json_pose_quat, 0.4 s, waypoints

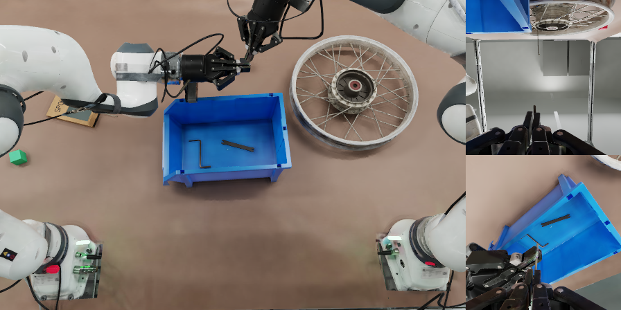R 454 -41 330, -39 32 -86, -62 -78 -1, 2. L 453 -31 283, 2 -100 -1, 100 2 0, 2. Camera -81 4 1065, 33 1 -94, -1 -100 -1
{"right": {"position": [0.454, -0.041, 0.330], "rotation": [0.091, -0.910, 0.318, 0.249], "gripper": 0.002}, "left": {"position": [0.453, -0.031, 0.283], "rotation": [0.502, 0.498, 0.507, -0.493], "gripper": 0.002}}

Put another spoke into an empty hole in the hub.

{"right": {"position": [0.450, -0.041, 0.332], "rotation": [0.086, -0.910, 0.324, 0.245], "gripper": 0.000}, "left": {"position": [0.450, -0.031, 0.284], "rotation": [0.500, 0.504, 0.504, -0.492], "gripper": 0.016}}
